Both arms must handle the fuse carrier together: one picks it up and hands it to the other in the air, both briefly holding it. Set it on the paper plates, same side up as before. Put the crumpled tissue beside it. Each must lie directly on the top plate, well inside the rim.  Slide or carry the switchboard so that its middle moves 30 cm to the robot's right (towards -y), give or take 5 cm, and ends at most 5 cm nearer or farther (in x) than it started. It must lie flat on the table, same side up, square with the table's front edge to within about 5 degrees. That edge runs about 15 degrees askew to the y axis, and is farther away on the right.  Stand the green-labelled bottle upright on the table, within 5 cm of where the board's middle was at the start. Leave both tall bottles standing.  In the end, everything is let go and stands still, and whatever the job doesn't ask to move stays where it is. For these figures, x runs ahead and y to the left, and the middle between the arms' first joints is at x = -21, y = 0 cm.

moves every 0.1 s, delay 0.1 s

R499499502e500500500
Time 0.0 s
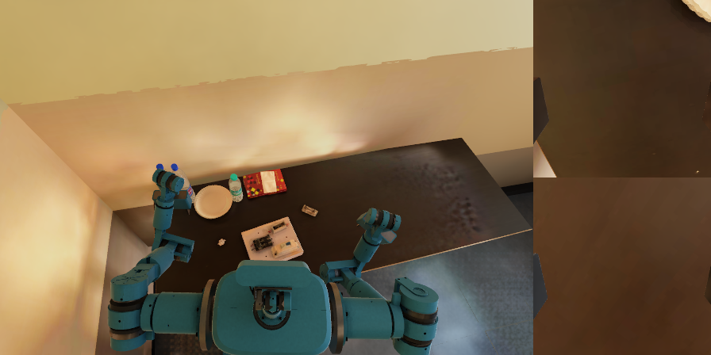C557 R616809374501596529572519433073e589801328 L406807396500600500600500500072e401789350

R494498505e500499501
R489496512502499501500e499498502
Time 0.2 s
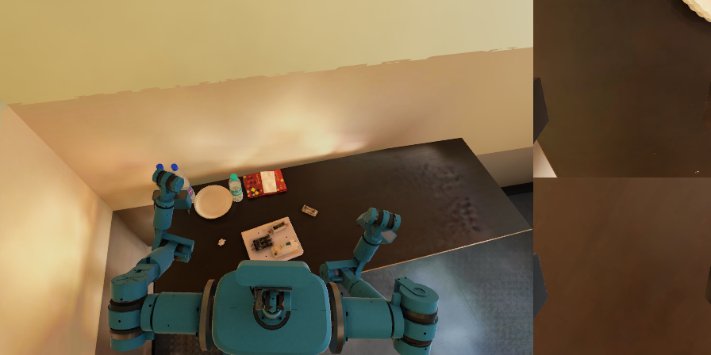C557 R616809375501596529572519433073e589801328 L406807396500600500600500500072e401789350

R484493518503498501500e499497504
R477491522502497501500e499495506
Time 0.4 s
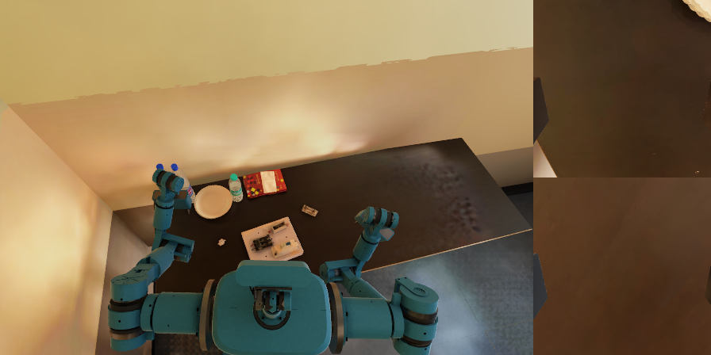C557 R614808379500595531572521434073e589800329 L406807396500600500600500500072e401789350

R472490525502497502500e499494508
R466489527503497502500e498493508
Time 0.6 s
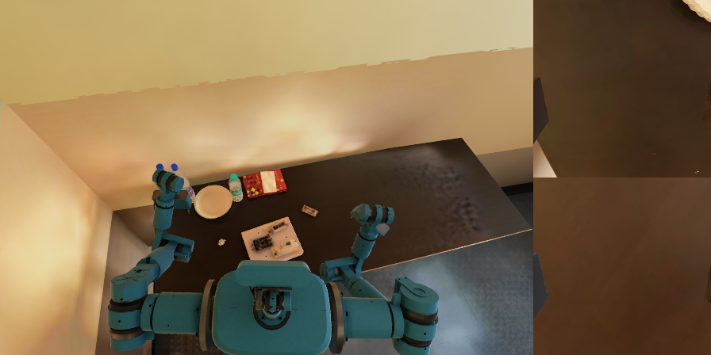C557 R608806384499595533573523435073e589799330 L406807396500600500600500500072e401789350

R459489527503497503500e498492508
R453489526502497504500e498491510
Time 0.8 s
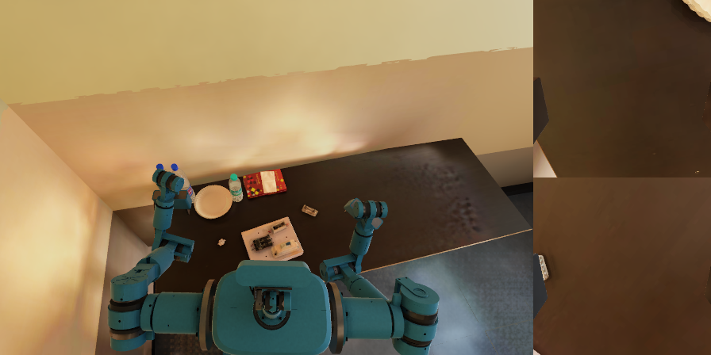C557 R601803391496594535573526437073e589797332 L406807396500600500600500500072e401789350

R448490523500497504500e498489511
R445492519499497504500e498489512
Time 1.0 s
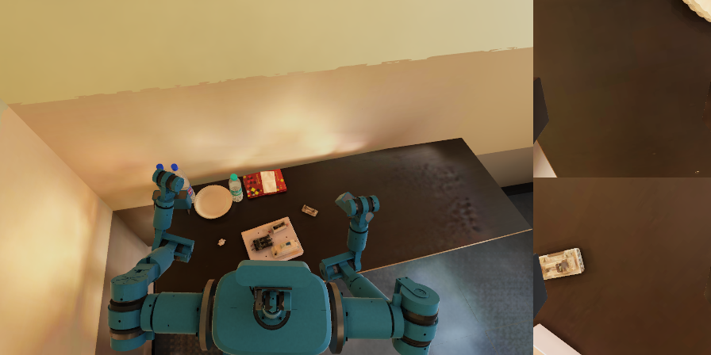C557 R590801397492593536573530439073e588796335 L406807396500600500600500500072e401789350

R442495515498498504500e497489511
R441498509496499504500e497488511
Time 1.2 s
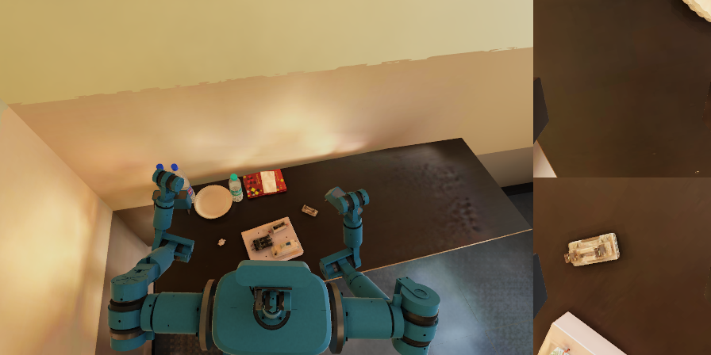C557 R578799401488593535573532439073e588793337 L406807396500600500600500500072e401789350

R441501503494499505500e497487511
R445505498493501504500e497488511
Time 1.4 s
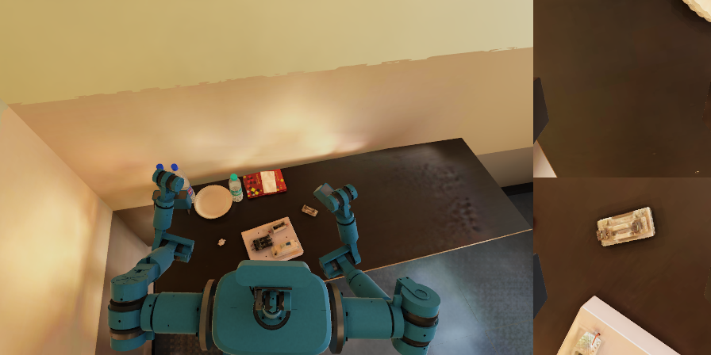C557 R565799403485594532571533438073e587790340 L406807396500600500600500500072e401789350

R448508493492502503500e496488510
R451511487490503502500e496488510
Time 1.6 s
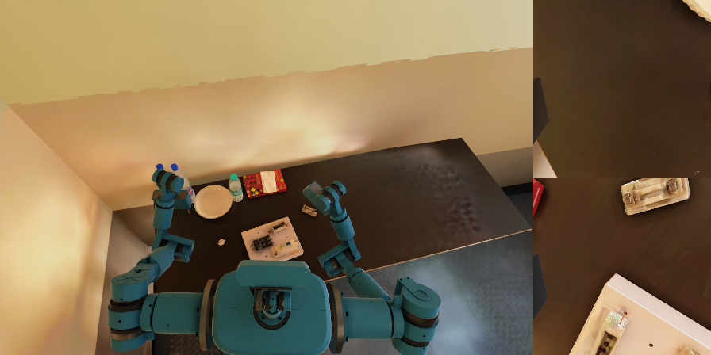C557 R552801403482595527569532435073e587788342 L406807396500600500600500500072e401789350

R455512484489505502500e496487510
R461514483489506501500e496488509
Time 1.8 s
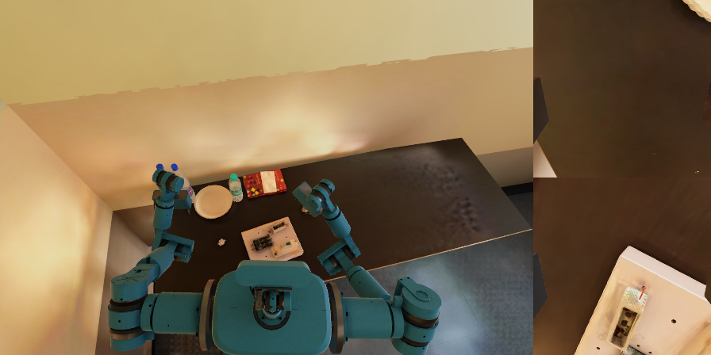C557 R542803400480596520566528430073e586785344 L406807396500600500600500500072e401789350

R467515482489506499500e496489508
R472515480489507499500e496489507
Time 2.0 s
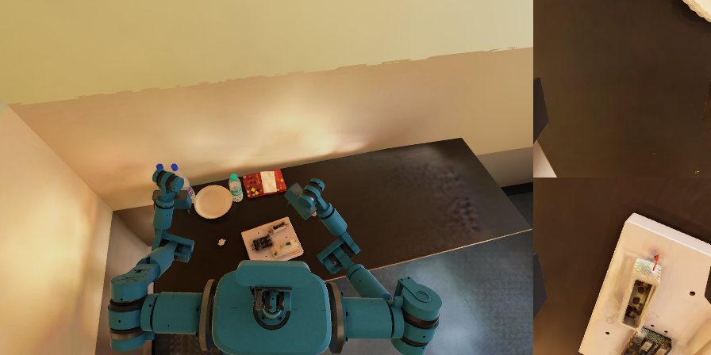C557 R533806397480597512562522425073e586782346 L406807396500600500600500500072e401789350

R476514480490508499500e497490506
R481514482491508498500e497491506
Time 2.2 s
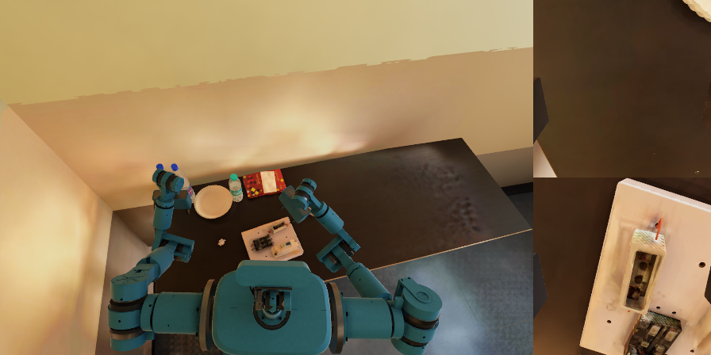C557 R527810393480598505557516419073e585780348 L406807396500600500600500500072e401789350

R486512485492507497500e496491505
R489510486492506497500e496492504
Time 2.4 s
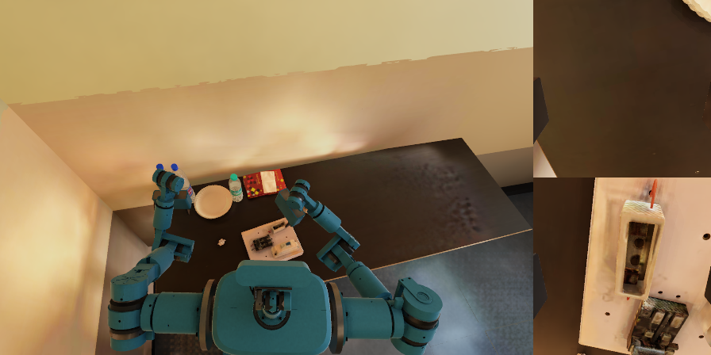C557 R523812389482598500552509415073e584778349 L406807396500600500600500500072e401789350

R492508489494506498500e497494503
R494506492496504498500e499496502
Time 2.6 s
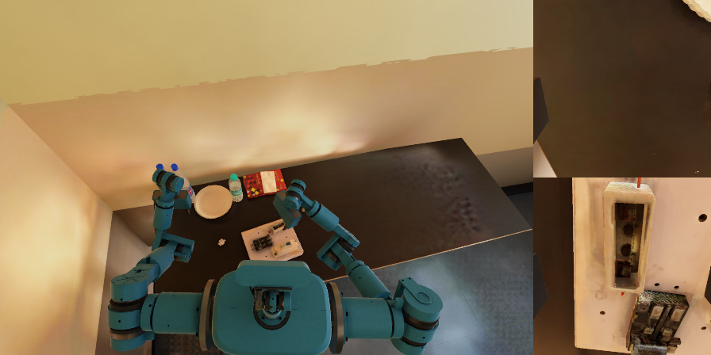C557 R521815387483598495547503412073e584777350 L406807396500600500600500500072e401789350

R497503495e499498501
R499501498e499500500
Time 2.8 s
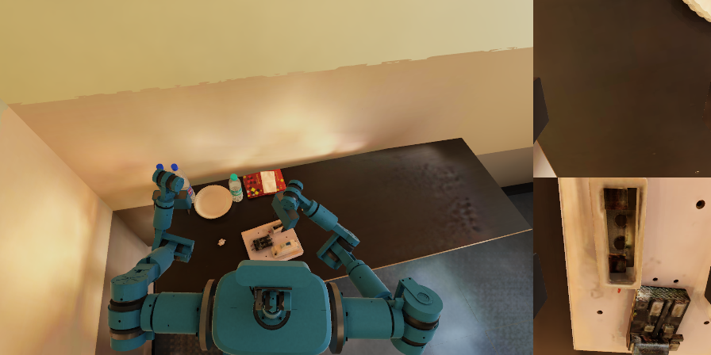C557 R520816385484599493545501411073e584776350 L406807396500600500600500500072e401789350

hold
hold
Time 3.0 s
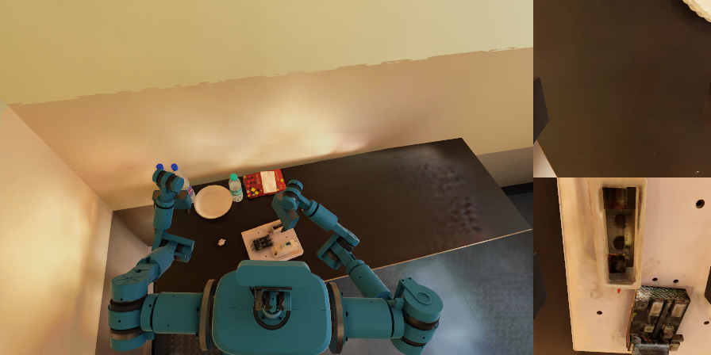C557 R520816385485599493545501411073e584776350 L406807396500600500600500500072e401789350

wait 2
R497505499500500500484
R494510499499500500484
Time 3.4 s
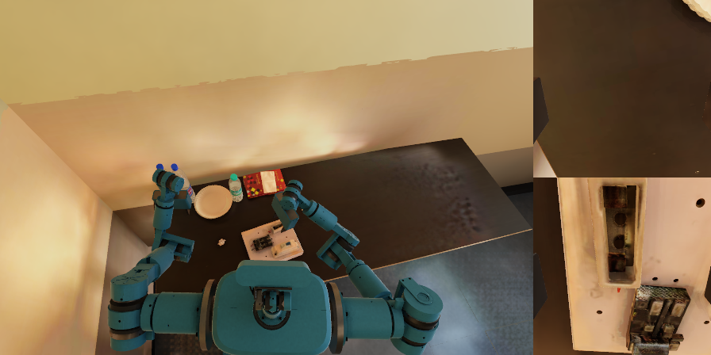C557 R519816385484599493545501411068e583776350 L406807396500600500600500500072e401789350

R493513498499500500493
R493513498e505499502
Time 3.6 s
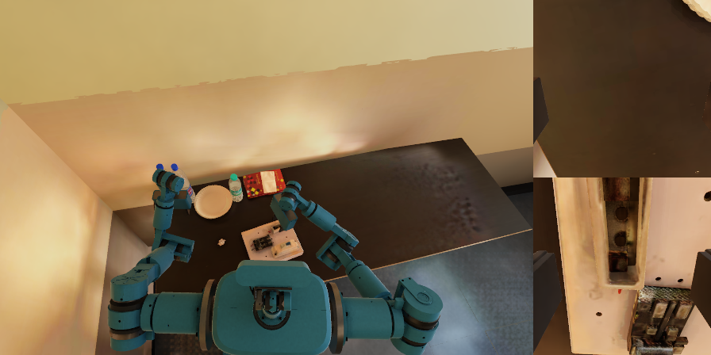C557 R518818385484598492545500411059e583776350 L406807396500600500600500500072e401789350

R495511498e507497504
R500511500
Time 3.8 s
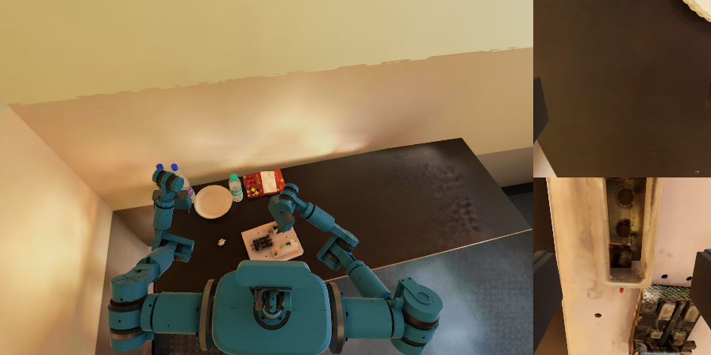C557 R516821384484598492545500411058e583776350 L406807396500600500600500500072e401789350

R499513500
R498514500
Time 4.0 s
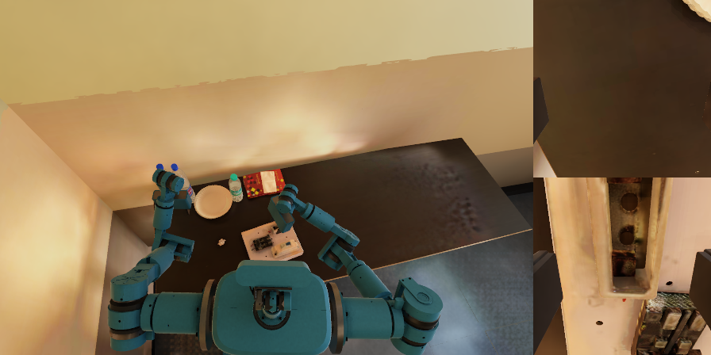C557 R516823384484598492545500411058e584776350 L406807396500600500600500500072e401789350

R498514500
R499512499e507499503
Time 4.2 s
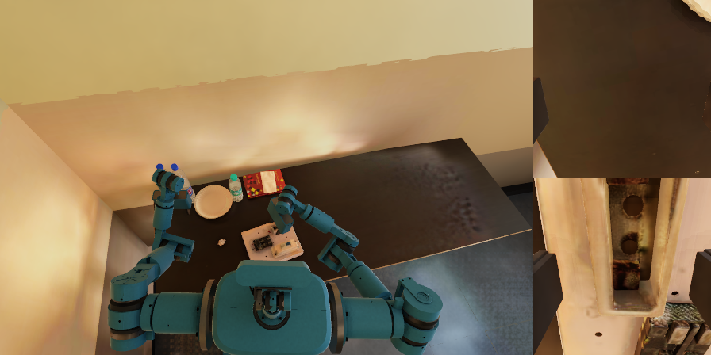C557 R515826384484598492545500411058e584777349 L406807396500600500600500500072e401789350

R500506499500500500460e507497504
R502501501500500500460
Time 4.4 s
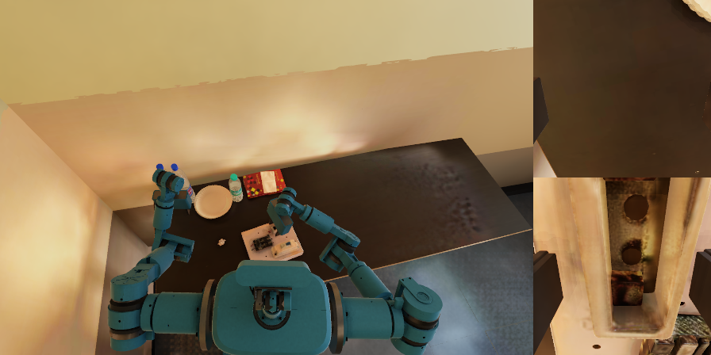C557 R515829384484598492545500411052e585777350 L406807396500600500600500500072e401789350

R500500500500500500460
R500500500500500500470
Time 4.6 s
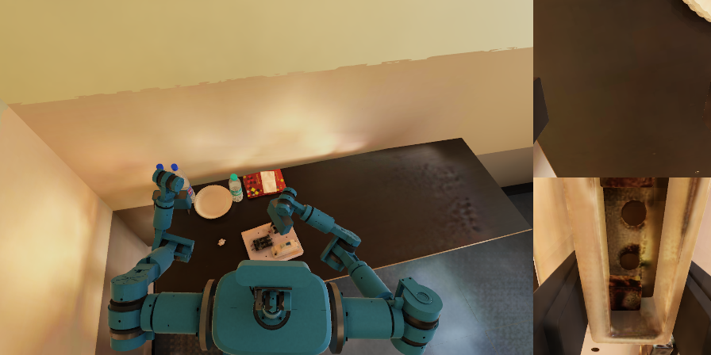C557 R515829384484598492545500411029e585777350 L406807396500600500600500500072e401789350

R500500500500500500473
R500500500500500500473
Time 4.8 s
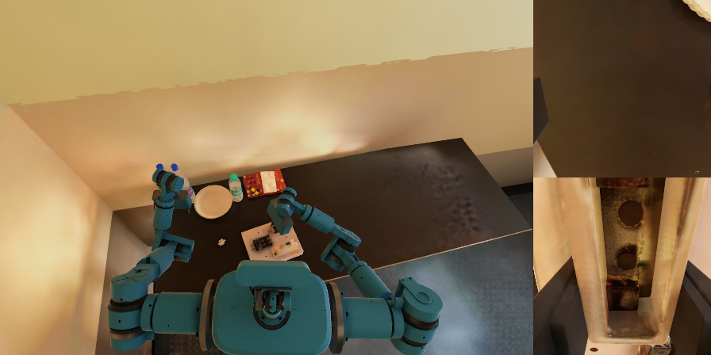C557 R515829384484598492545500411028e585777350 L406807396500600500600500500072e401789350

R500500500500500500473
R503478500
R506455500
R517453501
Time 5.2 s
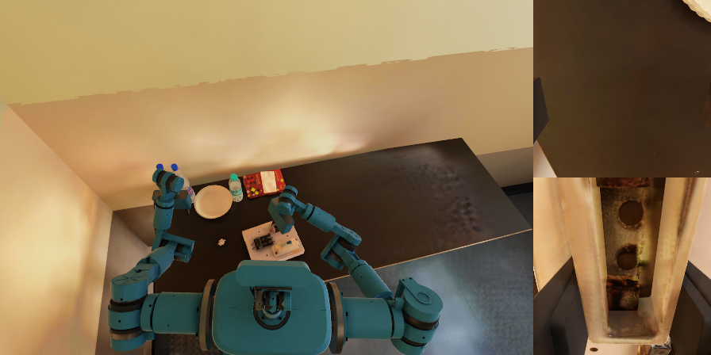C557 R516823384485598492545499411028e586775351 L406807396500600500600500500072e401789350

R529458501
R519477502
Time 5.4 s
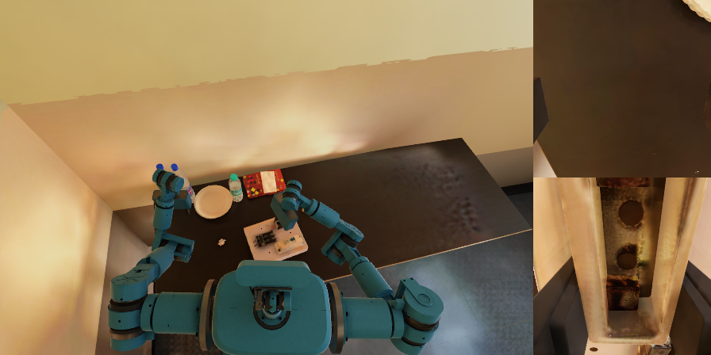C557 R521813384484598492545500411028e588772354 L406807396500600500600500500072e401789350

R504494502
hold
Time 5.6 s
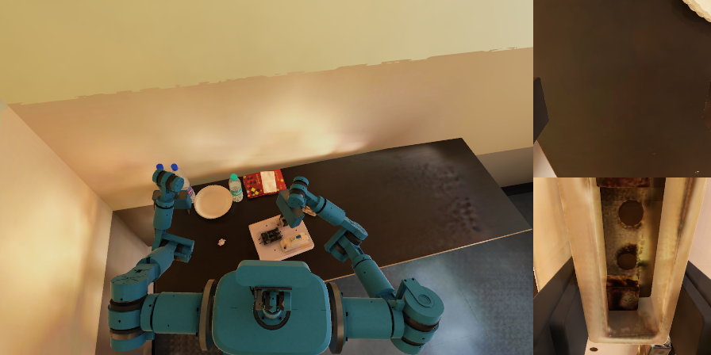C557 R525809384485599492545500411028e591771355 L406807396500600500600500500072e401789350

hold
hold
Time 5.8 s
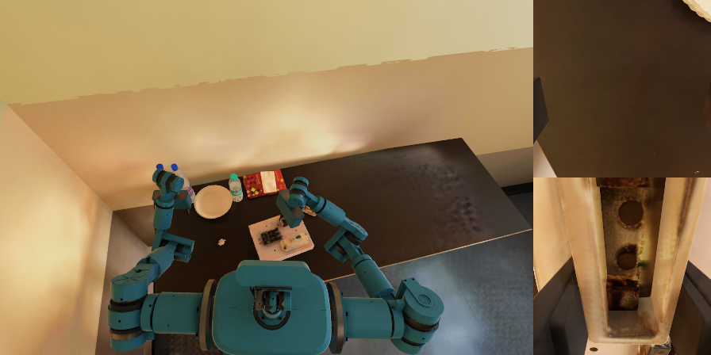C557 R525809384485598492545500411028e591771355 L406807396500600500600500500072e401789350

hold
R513502502e509506498
R548510508499502502490e534521493
R591519511498504503490e563536482
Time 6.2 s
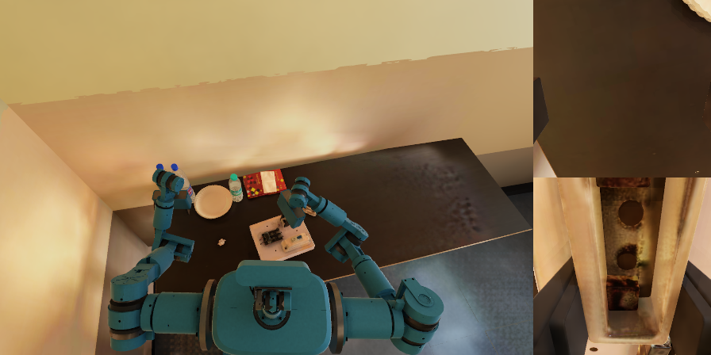C557 R529810385483598492545500411028e595773354 L406807396500600500600500500072e401789350

R621525506499507501490e579542470
R632523497500509499490e582538460
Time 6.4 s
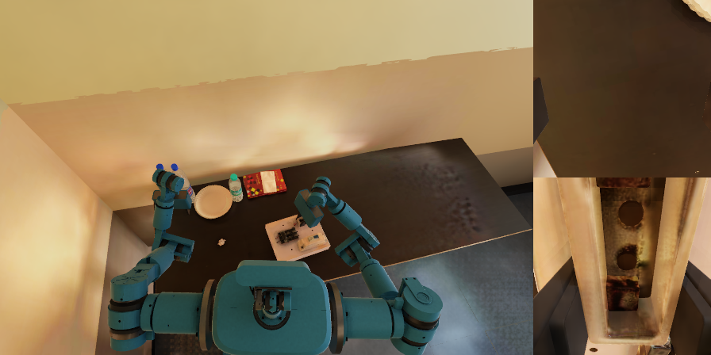C557 R551814386481598491542500409028e609781349 L406807396500600500600500500072e401789350

R619517489501508498490e570528460
R578510489501506498490e545516471
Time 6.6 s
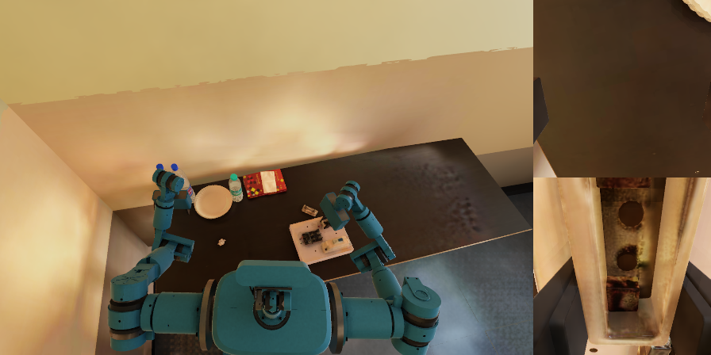C557 R579818385482598493537500407027e624788341 L406807396500600500600500500072e401789350

R530505494e518505488
R506501498
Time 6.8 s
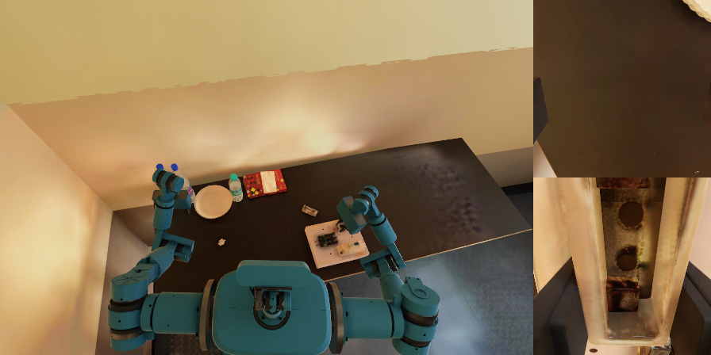C557 R592820382484598494533500406027e632791336 L406807396500600500600500500072e401789350

hold
hold
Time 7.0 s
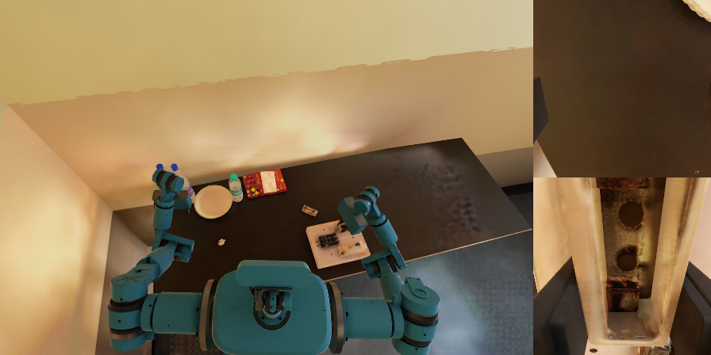C557 R592820382484598494533500406028e633791335 L406807396500600500600500500072e401789350

hold
R500506500
R500512500
R501514500
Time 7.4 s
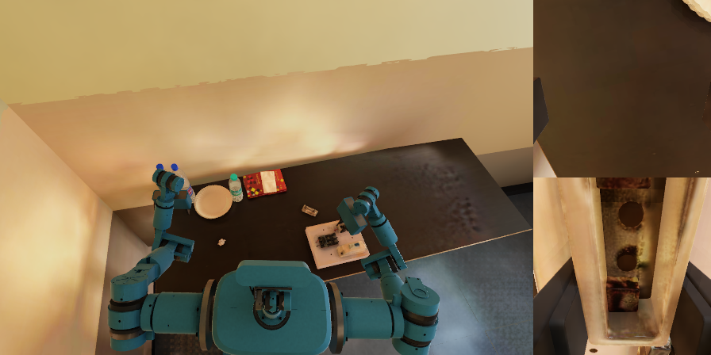C557 R592822382483598494533500406028e633792334 L406807396500600500600500500072e401789350

R501515500
R501514500
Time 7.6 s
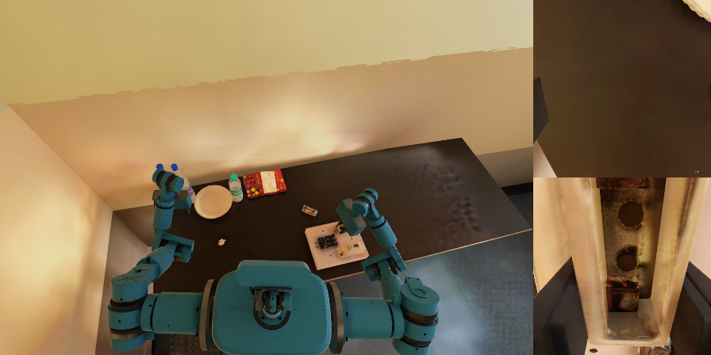C557 R592825382483598494534500406028e633793333 L406807396500600500600500500072e401789350

R500509499
R500503499500499499520
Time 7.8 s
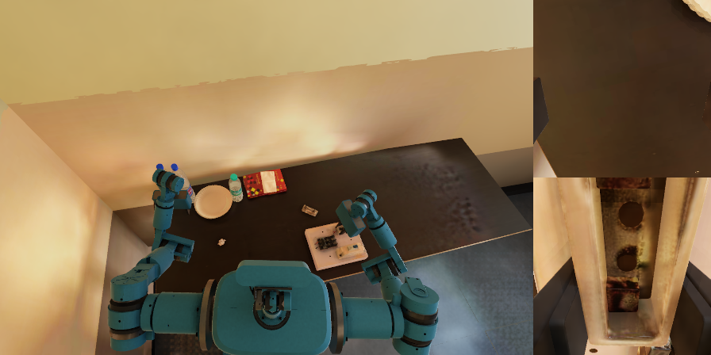C557 R592827382483598494534500406028e634794332 L406807396500600500600500500072e401789350

R500500500500499499520
R500500500500500500515
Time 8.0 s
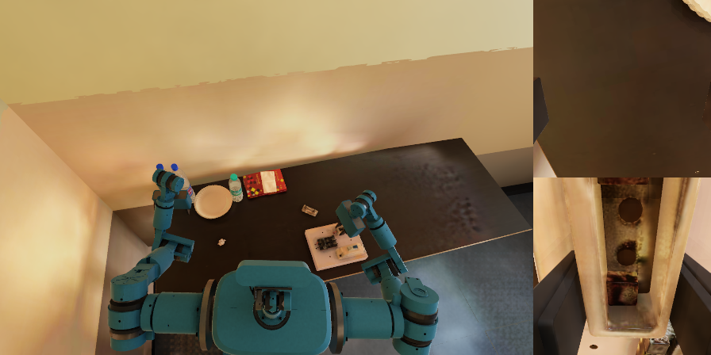C557 R592828382484599494534500406039e634794332 L406807396500600500600500500072e401789350

hold
hold
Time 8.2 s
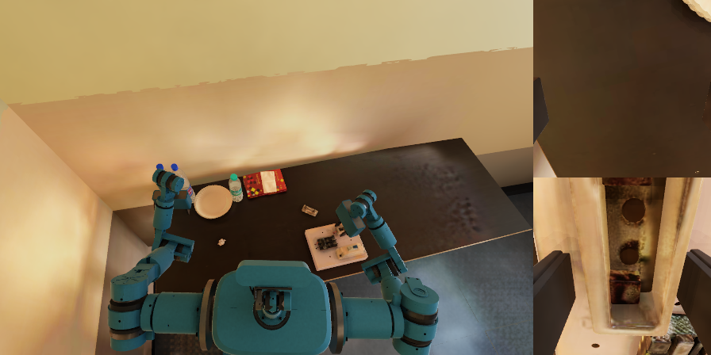C557 R592828382484599495534500406047e634794332 L406807396500600500600500500072e401789350

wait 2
R499484501500500500525
R498467503500500500525
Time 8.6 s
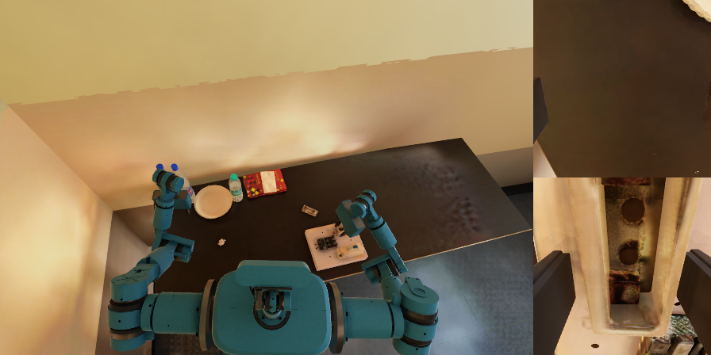C557 R592826382484599494534500406052e633793333 L406807396500600500600500500072e401789350

R490465510500500500514
R484468516
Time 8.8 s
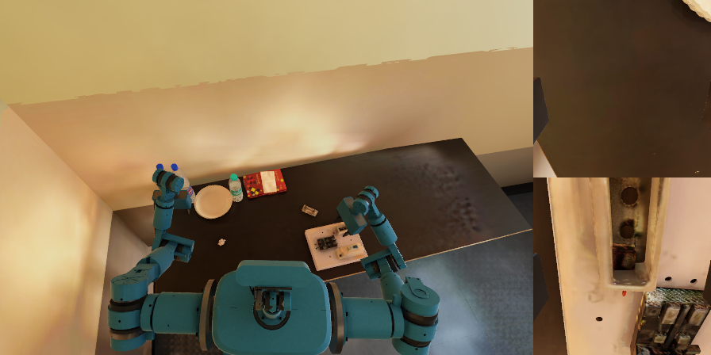C557 R592819383484599494533500406071e632790337 L406807396500600500600500500072e401789350

R482469518
R482470518
